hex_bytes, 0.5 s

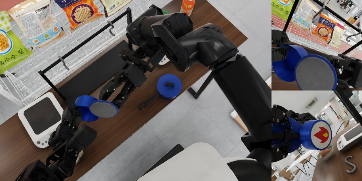R -102 836 224, -65 13 -75, 54 77 -33, 32. L -203 847 223, 0 53 85, 72 59 -37, 3. Camera 1040, 0 95 32, 100 0 0

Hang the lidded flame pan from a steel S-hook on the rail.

88F80A88D800800800FFF800800800800800800FFF
